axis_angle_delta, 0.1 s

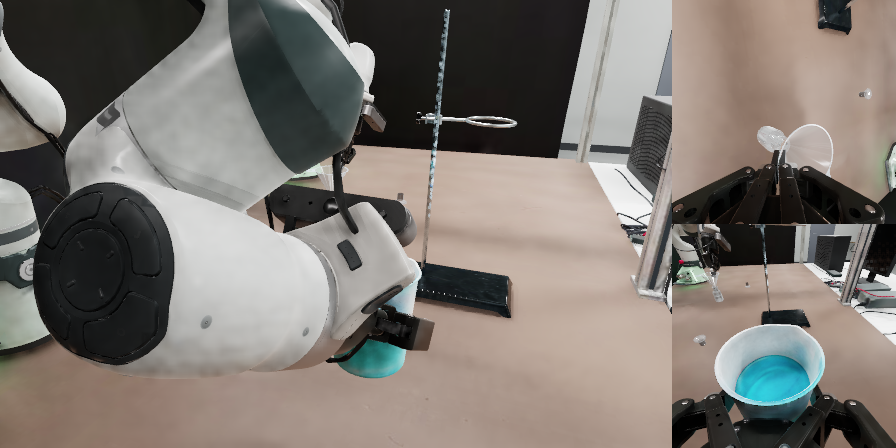R 594 -514 161, 7 83 -55, 99 -10 -2, 84. L 283 163 134, -1 -51 -86, -9 -86 51, 3. Camera 712 -914 430, -35 87 -36, 93 37 0

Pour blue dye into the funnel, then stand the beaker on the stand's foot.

right position: -4.5 6.2 2.0; rotation: -0.40 0.08 0.91 4.0; gripper: 4.4
left position: 0.0 0.0 0.0; gripper: 0.0
